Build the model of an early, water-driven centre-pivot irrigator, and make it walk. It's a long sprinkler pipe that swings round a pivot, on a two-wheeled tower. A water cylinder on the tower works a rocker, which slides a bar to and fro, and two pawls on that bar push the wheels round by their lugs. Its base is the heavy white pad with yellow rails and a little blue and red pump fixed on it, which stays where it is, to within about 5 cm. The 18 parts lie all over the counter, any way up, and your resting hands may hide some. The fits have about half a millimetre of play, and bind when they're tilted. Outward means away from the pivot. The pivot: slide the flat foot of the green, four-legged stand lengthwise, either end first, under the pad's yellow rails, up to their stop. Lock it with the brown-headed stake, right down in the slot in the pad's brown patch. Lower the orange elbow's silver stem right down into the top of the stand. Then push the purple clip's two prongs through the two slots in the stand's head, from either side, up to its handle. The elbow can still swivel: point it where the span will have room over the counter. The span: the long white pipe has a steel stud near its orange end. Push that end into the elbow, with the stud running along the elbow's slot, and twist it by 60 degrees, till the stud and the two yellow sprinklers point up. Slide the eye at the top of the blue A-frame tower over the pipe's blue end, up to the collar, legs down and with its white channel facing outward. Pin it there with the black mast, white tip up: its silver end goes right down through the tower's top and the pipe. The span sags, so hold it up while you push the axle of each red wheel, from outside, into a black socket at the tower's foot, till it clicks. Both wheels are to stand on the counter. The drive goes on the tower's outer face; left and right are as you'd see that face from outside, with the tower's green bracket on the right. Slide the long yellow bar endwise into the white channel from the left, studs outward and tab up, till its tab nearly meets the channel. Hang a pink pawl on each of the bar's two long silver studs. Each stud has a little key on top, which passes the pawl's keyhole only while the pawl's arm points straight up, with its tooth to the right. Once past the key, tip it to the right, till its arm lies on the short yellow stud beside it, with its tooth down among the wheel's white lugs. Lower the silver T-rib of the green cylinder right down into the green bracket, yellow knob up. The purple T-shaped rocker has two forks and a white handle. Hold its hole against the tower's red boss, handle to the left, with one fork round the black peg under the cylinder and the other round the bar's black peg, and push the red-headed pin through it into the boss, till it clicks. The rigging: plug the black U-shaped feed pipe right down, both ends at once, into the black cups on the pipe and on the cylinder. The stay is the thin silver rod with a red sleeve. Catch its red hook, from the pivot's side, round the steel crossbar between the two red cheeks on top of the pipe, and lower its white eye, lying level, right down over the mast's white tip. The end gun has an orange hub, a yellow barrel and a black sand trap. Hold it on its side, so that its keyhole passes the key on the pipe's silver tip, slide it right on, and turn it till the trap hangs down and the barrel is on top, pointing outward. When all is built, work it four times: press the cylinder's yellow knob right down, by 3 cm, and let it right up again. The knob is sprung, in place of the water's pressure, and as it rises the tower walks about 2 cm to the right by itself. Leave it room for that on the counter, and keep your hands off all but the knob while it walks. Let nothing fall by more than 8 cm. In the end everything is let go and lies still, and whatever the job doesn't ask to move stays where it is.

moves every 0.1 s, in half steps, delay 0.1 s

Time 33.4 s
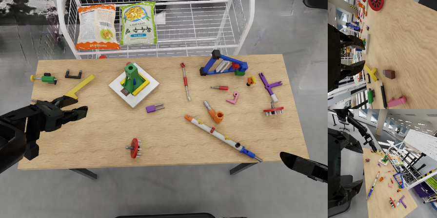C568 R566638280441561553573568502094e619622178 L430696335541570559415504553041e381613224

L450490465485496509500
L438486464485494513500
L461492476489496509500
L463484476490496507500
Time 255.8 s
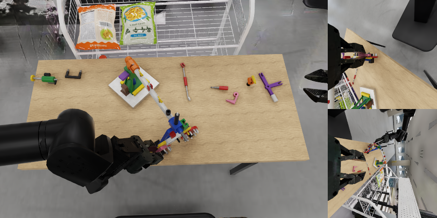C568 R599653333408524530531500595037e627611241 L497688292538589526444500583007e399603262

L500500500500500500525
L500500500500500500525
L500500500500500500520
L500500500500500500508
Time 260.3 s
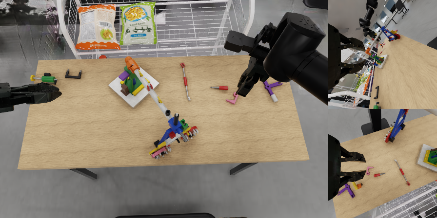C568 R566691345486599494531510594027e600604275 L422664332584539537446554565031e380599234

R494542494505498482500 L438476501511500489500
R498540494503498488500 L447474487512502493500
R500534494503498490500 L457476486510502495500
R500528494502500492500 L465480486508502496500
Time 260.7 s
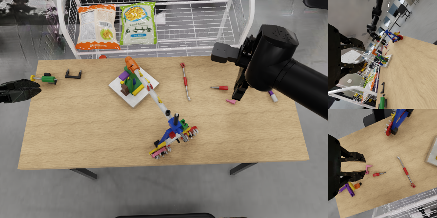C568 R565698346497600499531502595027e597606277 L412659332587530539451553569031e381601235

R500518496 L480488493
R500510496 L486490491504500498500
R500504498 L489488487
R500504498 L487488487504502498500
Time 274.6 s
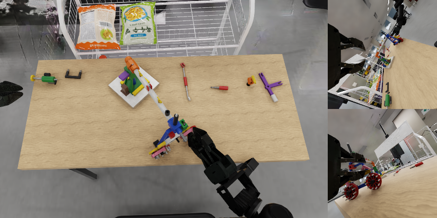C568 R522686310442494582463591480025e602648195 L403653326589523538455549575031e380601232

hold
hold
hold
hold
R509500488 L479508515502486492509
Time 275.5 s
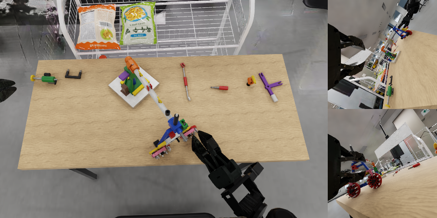C568 R526686305442494581463591480030e606645194 L395655332581513557445551567039e380604231

R509440478496472504500 L462522528503470486500
R506446492500478504500 L475514521502480492500
R503452490504480494500 L477518519496482492500
R505438490509476488500 L464516530495474488500
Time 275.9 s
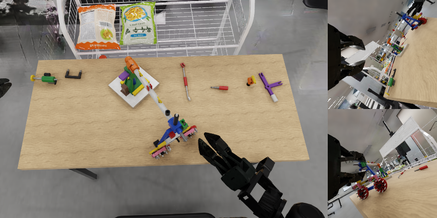C568 R529676301430495572465590473030e616636197 L388659338569506572438555556040e380608230

R506444496509482490500 L475516521495480490500
R504450492509482488500 L477516521493480490500
R507440490511478487500 L470520528491476485500
R506448498511484489500 L479516519493482490500
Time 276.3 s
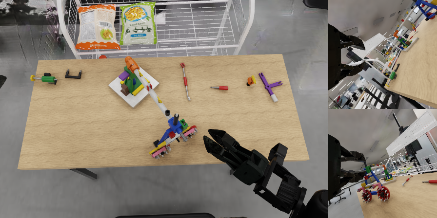C568 R531665301420497560477594475030e625625202 L381662343556504583434563541040e381609229

R504450494511488485500 L479520521493480490500
R509442490511490477500 L472522529491474485500
R506448496511492483500 L483518521493482490500
R507452486511492483500e509464480 L489520523493484490500
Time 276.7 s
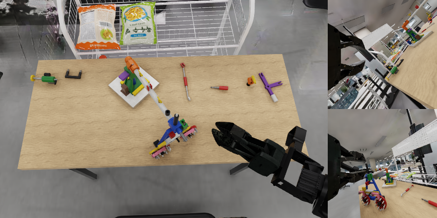C568 R533654301416502554491598482030e632613207 L375665347542505590434570527040e381610229

R517446485511492477500e501478454 L480530531489478485500
R515452489511494483500 L491526522491486487500
R521456485511494483500 L491526522487486489500
R531452478513492475500 L486536529481480485500
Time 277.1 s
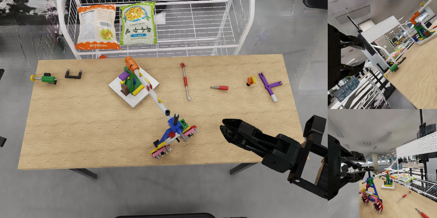C568 R536643299414511550507599490030e633608200 L371671353530509595438577512040e382612231

R525458485513494481500 L501524524487488487500
R531468480511500481500 L509528521487488489500
R546472467511502475500 L505536522483480485500
R536478474509502480500 L519528517487488487500
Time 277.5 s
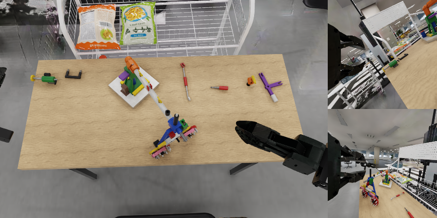C568 R544635295416521549523597499030e630608190 L369678357518519596445583494040e383613232

R538488472509502480500 L532526506487488489500
R550492461511502475500 L536528500483480485500
R542496472509504478500 L540520498487488487500
R538508472507502478500 L543512490485492487500
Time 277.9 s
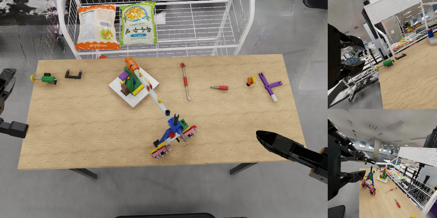C568 R553632289421530553539592506030e625609179 L374684358509529595455586478040e382612230

R548522463510502472500 L541510484479486485500
R539518474509504478500 L543504490485492487500
R536518474509502480500 L551504487483494485500e493494484
R542526468509502476500 L547508479473488482500e491488481
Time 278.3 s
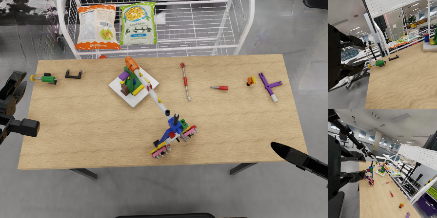C568 R561635284427538557552585510030e620610171 L381686356506539592464587466040e380609228

R527516481507502486500 L561508483471488480500
R504502494 L563514489473488480500
L538504498487494489500
L525514511487496489500
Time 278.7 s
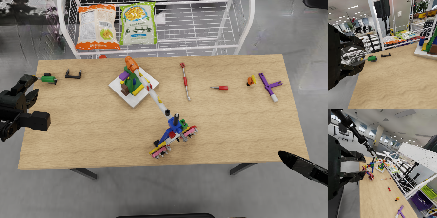C568 R566638280431542559560579514030e615612166 L391690351503558581481580444040e380608226

L515528517481492487500
L515522521485492489500
L505516518488494493500
L501514518494496496500
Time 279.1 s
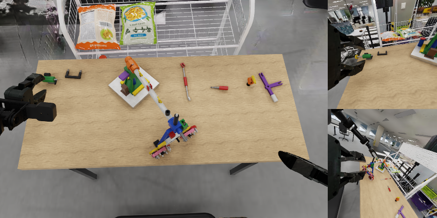C568 R566638280431542559560579514030e615612166 L395695353504567575489574434040e382610230

L499512516496498496500
L501512512496498496500
L499508512496498498500
L503510512496498498500
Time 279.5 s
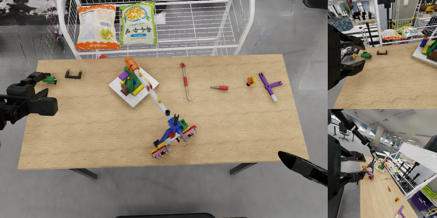C568 R566638280431542559560579514030e615612166 L395698356505570571493572431040e384613234

L501508512496498498500
L502506508
L500502506
hold
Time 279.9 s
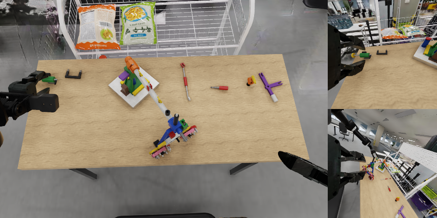C568 R566638280431542559560579514030e615612166 L395700358504571570494570429040e385614236

hold
hold
hold
hold
hold
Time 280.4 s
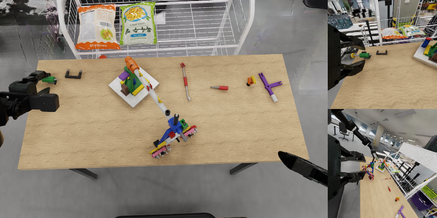C568 R566638280431542559560579514030e615612166 L395700358505571570494570429040e385614236

hold
L501514512
L503530526
L503532526
L495526522
L495518518
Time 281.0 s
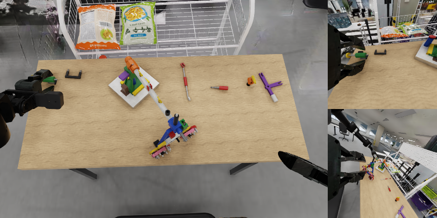C568 R566638280431542559560579514030e615612166 L396705363505571570494570429040e389618241

L497516516
L498508508500498500461
L496502502500498500461
L496500500500500500471
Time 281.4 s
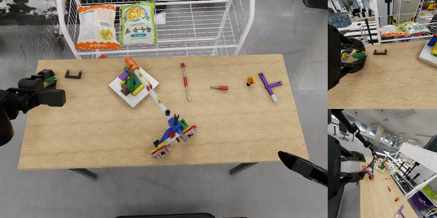C568 R566638280431542559560579514030e615612166 L396707365505571570495570429025e392620244

L498500500500500500480
L498500500500500500480
L498500500500500500480
L498492500
L500482500
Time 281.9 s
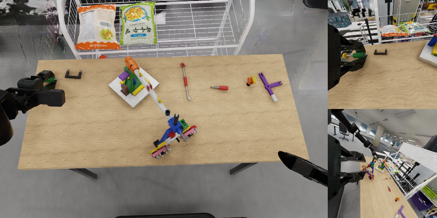C568 R566638280431542559560579514030e615612166 L396707365505571570494570429022e392620244

L498468500
L498458502
L500470504
L502486504
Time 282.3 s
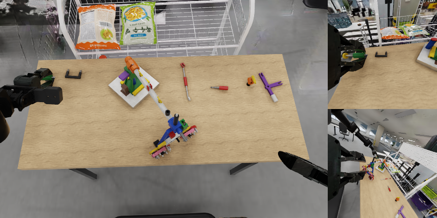C568 R566638280431542559560579514030e615612166 L396702365505572570494570428022e390618243

hold
hold
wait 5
L500470500506502508490
L500440500509504519490
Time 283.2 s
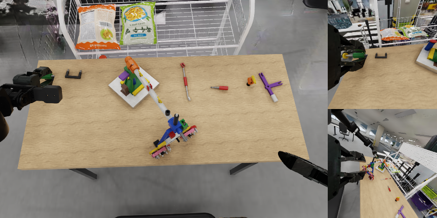C568 R566638280431542559560579514030e615612166 L395700365504571570493570429022e389617242

L508452498507504512490
L527458491509506515490
L531450486513508525490
L537462486509508519490
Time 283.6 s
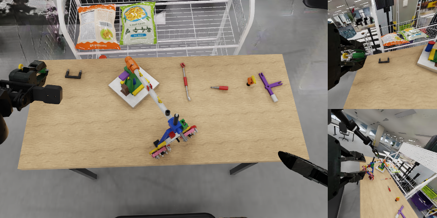C568 R566638280431542559560579514030e615613166 L396688365496565576482574435022e385613238

R477486513510498507524 L545470480507508518490
R453472523521496511524 L547466475511508525490
R455472520519496511518 L549476479509508517490
R453470519519496513507 L547480477509508517490
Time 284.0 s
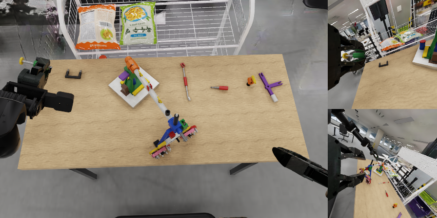C568 R561635283429534561556580522050e613618167 L404679362490558581467575442022e383611235

R446466527523494515500 L543470476511506525490
R449468523521494513500 L549478477507506518490
R449470525520492503500 L553478479509508517490
R442468527522488495500 L551470477513508523490
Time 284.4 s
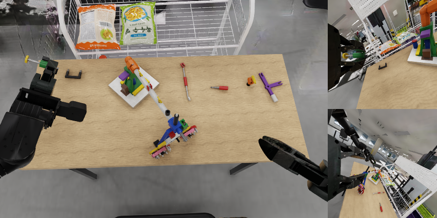C568 R551630288424519562549579535054e610626171 L411673358485549586453573450022e384612234

R447470521520488493500 L549480477509508519490
R447474523522486493500 L547478479507506518490
R440476527525486491500 L549468479511506523490
R445476521520488495500 L549476481509508519490e510520503
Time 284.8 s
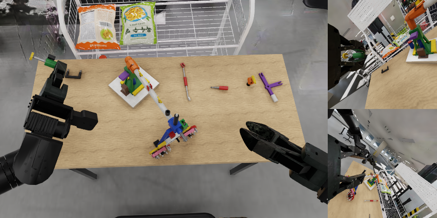C568 R541625293420514558550569552054e614631180 L420665354481539590440568458022e385614235

R445480523519490491500 L543478478509506519490e508520500
R438482529521494485500 L547468479511506523490
R445482521519494487500 L547476481509508519490
R443484519519494487500 L545476480509508519490
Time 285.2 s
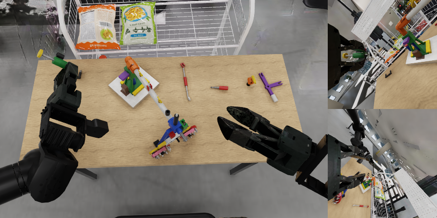C568 R529622299418513556553556563054e618633193 L429658350480528594428560466022e387617236

R438488527523496483500 L547470479511506525490
R443486519519494485500 L545474482509506521490
R443488519519494487500 L545476480509508519490
R436488527523496483500 L551470477511508523490
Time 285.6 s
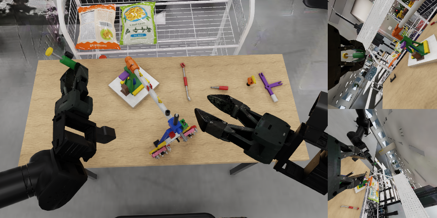C568 R520620304418515556556542571054e621633204 L437652346480519596419552473022e388619238

R441490519517496487500 L545476480509506521490
R443490519519500487500 L545476480509506521490
R437494525523504483500 L551474477511508523490
R439494513519502487500 L549478481509508519490
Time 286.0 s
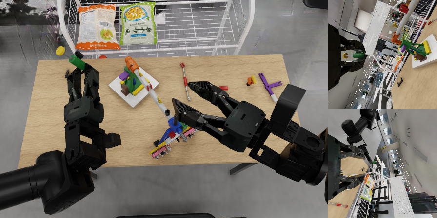C568 R507619310421516559562521576054e619634222 L447644341482506598409538481022e389620240

R439496511517502487500 L549480481509506521490e510516503
R433502516521504483500 L555476475513506525490e512520503
R439500511519502487500 L547482479509506519490
R447512513515502487500 L545484480509506519490
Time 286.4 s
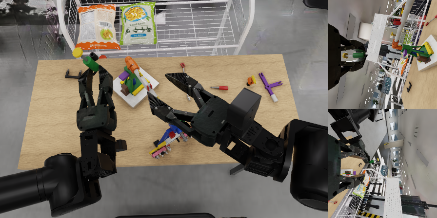C568 R495618314425515565566503575054e610640236 L457639337487495599404524488022e392622241

R453522521517504487500 L547484479511506519490
R457522518515502489500 L545490480507506516490
R467520510509500490500 L533494486505504512490
R477514513506500494500 L529492488505504510490
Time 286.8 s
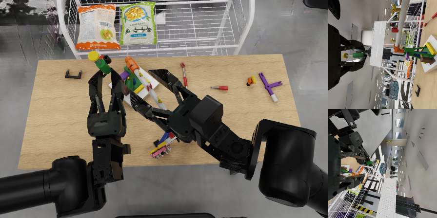C568 R486621318428514568567489573054e602643243 L465636334491487599401512493022e393624243

R481512515 L525496487503504510490
R483510513502500498500 L523496489504504508490
R487506511 L519496491504502506490
R489508509502500498500 L516498493502502506490e506512496
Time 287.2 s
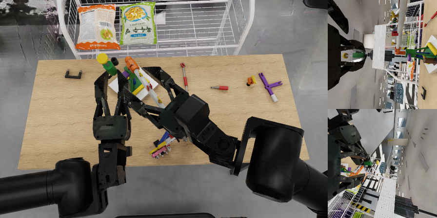C568 R483623321429514569568485572054e599643246 L469634332494483598400506495022e394624244

R489508509 L516498493502502506490e504512494
R488508507500500498500 L514496493502502504490
R490506507502500498500 L516496493504502504490
R496504506 L510498495
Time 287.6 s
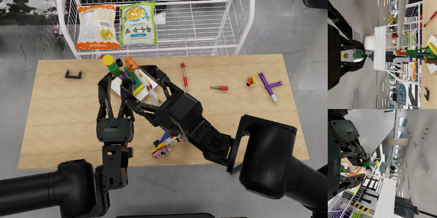C568 R481624323430513570568483572054e598644247 L472633330496481598400502496022e395625243

R496504502 L504504498
L502506500
L502506500
L502504498
L502504498
L502504498
L502504498
L502504498
L502504498
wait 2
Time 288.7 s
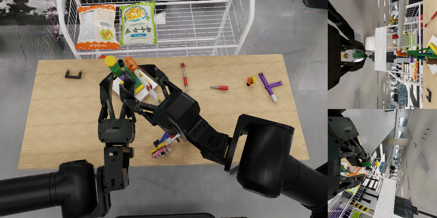C568 R480625323430513570568482572054e597644248 L472633330496480598400501496022e395626244

R487498511
R477498519500502500500
R479500519
R485504517
R489506515
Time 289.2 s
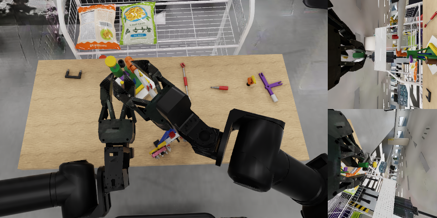C568 R476624327430513570568482571054e593644251 L473633330496480598400501497022e395626244

R489506511
R491502510
R491502510
R491502510
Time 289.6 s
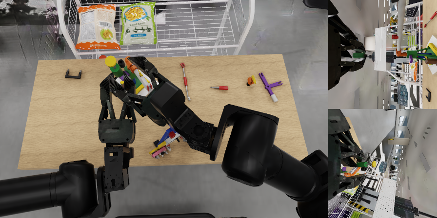C568 R474625329430513570568482571054e590644253 L473633330496480598400501496022e395626244

R489502509
R494502508
R498502502502500500460
R502500500502500500460
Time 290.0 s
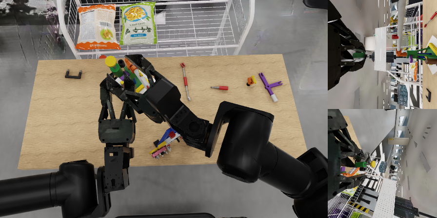C568 R472625331430513570568482571050e589644254 L473633330496480598400501496022e395626244

R502504500500500500460
R502504500498502500466
R502504500498502500466
R502504500500500500466
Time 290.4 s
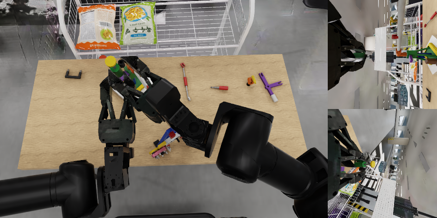C568 R472625331430512571568482571035e589644254 L472633330496480598400501496022e395626244

hold
hold
hold
hold
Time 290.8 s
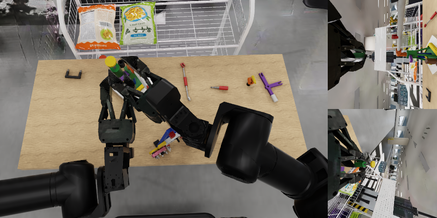C568 R472625331430512571568482571035e589644253 L472633330496480598400501496022e395626244

hold
L500500500500500500514
L500500500500500500510
L500498500500500500508
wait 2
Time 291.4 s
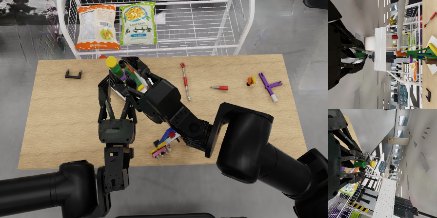C568 R473625331430512571568482571035e589645253 L473633330496480598400501497030e395626244

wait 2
L501502490
L499504478
L499508482
L501508484
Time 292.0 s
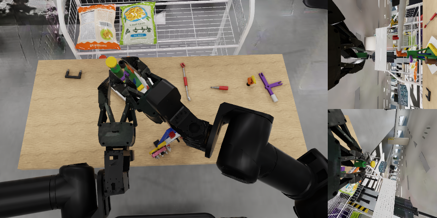C568 R473625331430512571568482571035e589645253 L473633328496480598400501496030e395626243

L501506482
L501508482
L499508484e497510482
L499506484e497512480
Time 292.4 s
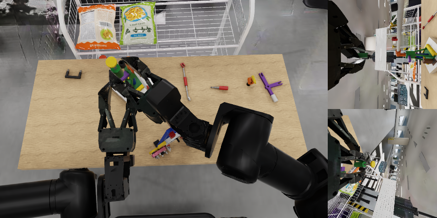C568 R473625331430512571568482571035e589645253 L473634325496480598400501497030e395627242

L499504486
L499504486
L498504492
L498504496
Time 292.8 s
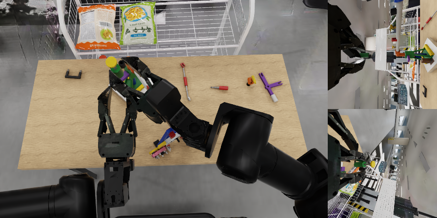C568 R473625331430512571568482571035e589645253 L473634322496480598400501497030e394628239

hold
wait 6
R523498517496486500490 L504496472504510494500
R546498533490472501490 L507490446509522488500
R569496554492474502490 L515514443511528487500
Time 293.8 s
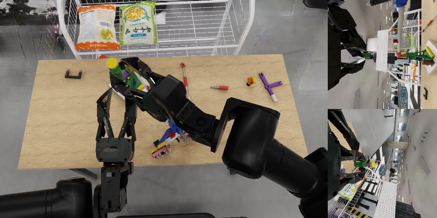C568 R472626330426514565563484576035e592643253 L473634319499478598400503500030e393628238

R563500548492470502490 L523532447513530485500
R540502534494484500490 L512534473504516494500
R546502533494486502490 L515538479506516496500
R551508521492470504490 L526540469516526493500
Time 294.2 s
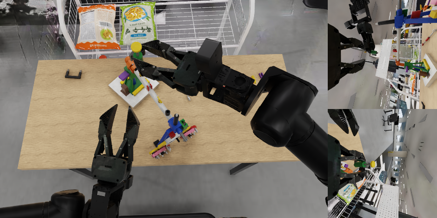C568 R485625338413516547546490588035e603634254 L477637308516469594403511520030e391629232

R548508533496486500490 L515540481508516498500
R547514519496484500490 L509538478511512511500e507516484
R554520501494470502490 L516540461521520517500e506522470
R572534504494470500490 L501550454513516525500
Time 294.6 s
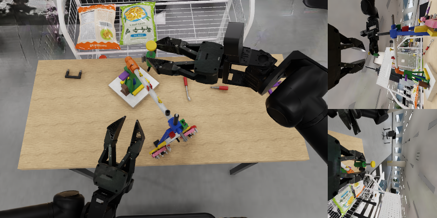C568 R494627340406517529528494596035e607630255 L481644301531459586407506536030e393633228

R565538490494468502490 L485540453502516528500
R538528496496484500490 L480520469505502516500e542550284
R514512507 L488502493506494504500e596578285
R521512479500484500490 L453510481503490518500e605542261
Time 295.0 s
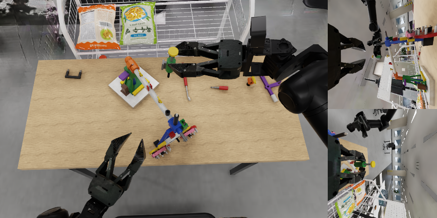C568 R504632339402517512512497599035e608628256 L485649293547460579413492549030e395637205

R540526458498470500490 L418528461498492538500e612494254
R531524482496484500490 L422528468494492534500e586478323
R524516473498482500490 L418520465494496538500e520444387
R527514445500468500490 L430500462496502538500
